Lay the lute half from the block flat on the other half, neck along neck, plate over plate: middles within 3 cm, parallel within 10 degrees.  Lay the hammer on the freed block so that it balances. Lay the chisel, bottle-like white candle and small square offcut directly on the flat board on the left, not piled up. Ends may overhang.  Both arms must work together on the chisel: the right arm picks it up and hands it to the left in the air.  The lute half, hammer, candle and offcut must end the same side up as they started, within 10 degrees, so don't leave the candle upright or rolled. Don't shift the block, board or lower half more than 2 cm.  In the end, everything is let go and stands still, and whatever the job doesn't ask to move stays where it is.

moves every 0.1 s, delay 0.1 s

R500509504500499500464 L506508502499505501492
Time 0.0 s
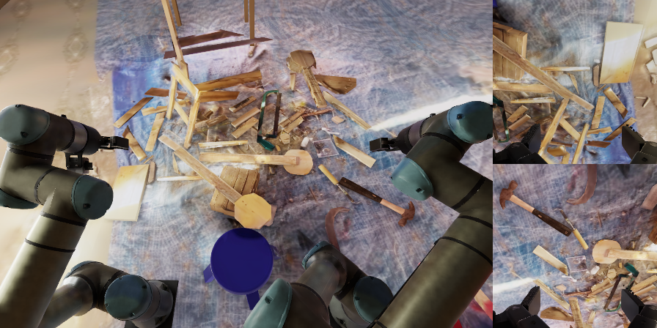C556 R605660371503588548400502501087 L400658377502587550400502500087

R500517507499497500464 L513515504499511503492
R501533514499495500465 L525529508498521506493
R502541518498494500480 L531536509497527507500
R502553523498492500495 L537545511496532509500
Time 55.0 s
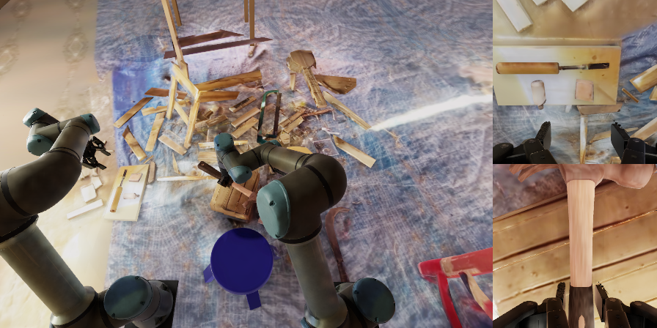C556 R478772408500600501442500419035 L343741421542591500500500600068

R500501499500500500523
R500501499500500500523
R500500500500500500523
R500500500500500500518
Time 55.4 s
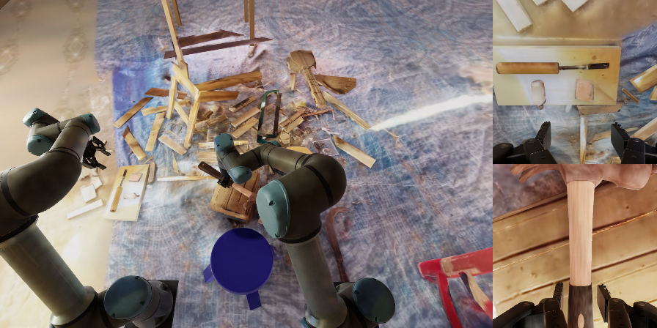C556 R479772408500600501442500419046 L343741421542591500500500600068

R500500500500500500506
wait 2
R500490500
R500480500
R503461500
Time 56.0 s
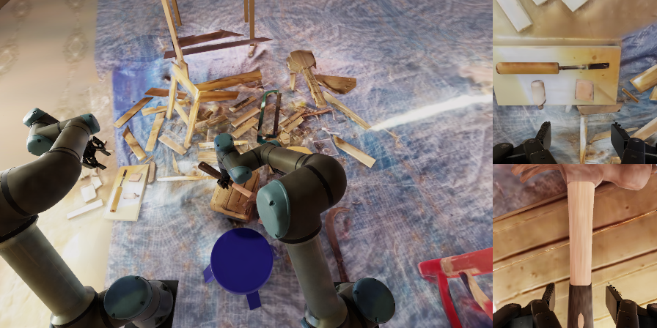C556 R479771408500600501442500419058 L343741421542591500500500600068

R506450500
R522444500
R536447500
R551453500
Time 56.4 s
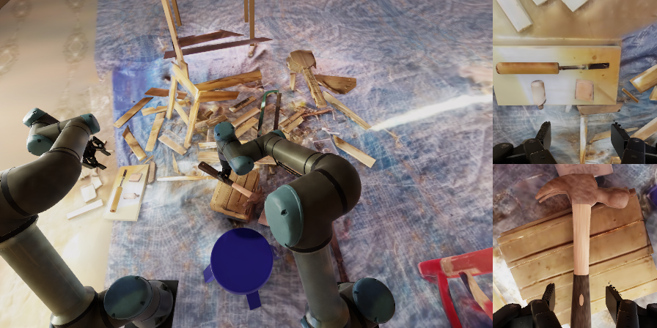C556 R483754407500600501442500419058 L343741421542591500500500600068

R555458499
R552465499
R545470499
R531479499
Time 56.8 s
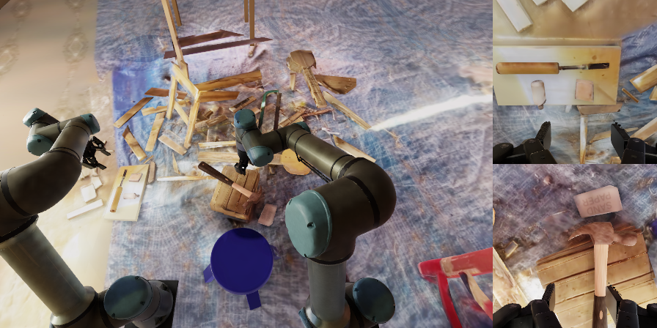C556 R501740407500600501442501419058 L343741421542591500500500600068

R523485499
R510493499
R505496499
hold
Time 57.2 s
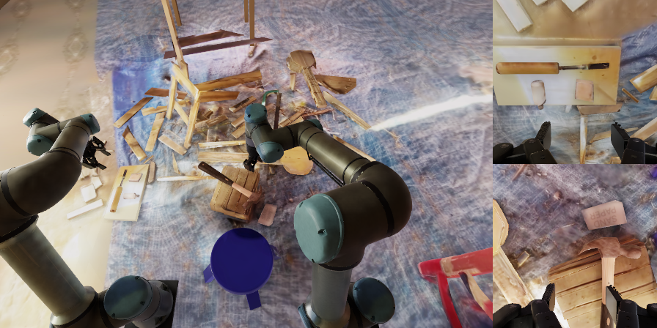C556 R509735407500600501442501419058 L343741421542591500500500600068

hold
hold
hold
hold
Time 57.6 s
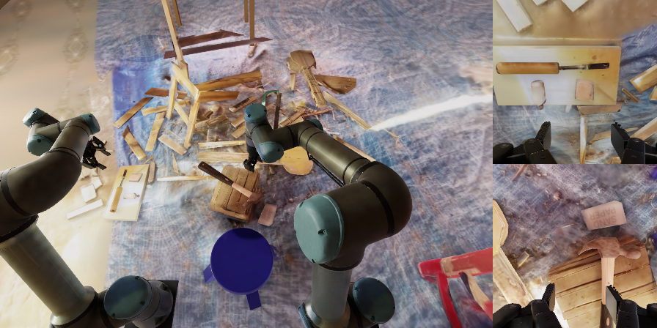C556 R509735407500600501442501419058 L343741421542591500500500600068

hold
hold
hold
hold
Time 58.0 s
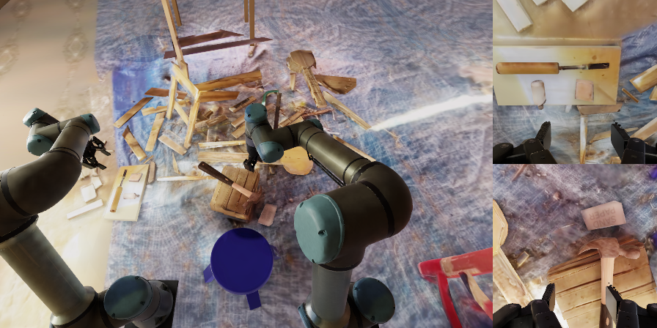C556 R509735407500600501442500419058 L343741421542591500500500600068

hold
hold
hold
hold
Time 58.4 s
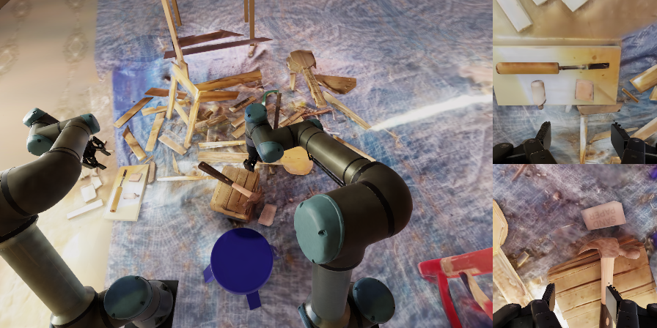C556 R509735407500600501442500419058 L343741421542591500500500600068

done
